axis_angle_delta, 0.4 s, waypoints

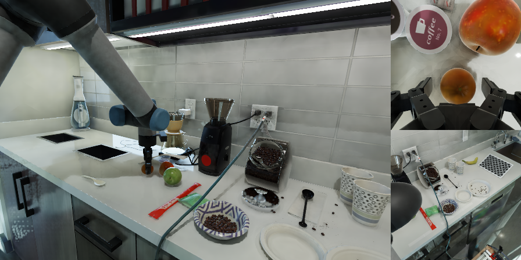R 580 113 27, 0 0 -100, -69 -73 0, 74. Camera 4 -458 378, 84 49 -21, 51 -86 4

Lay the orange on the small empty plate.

position: -0.1 0.0 -0.1; gripper: 4.5
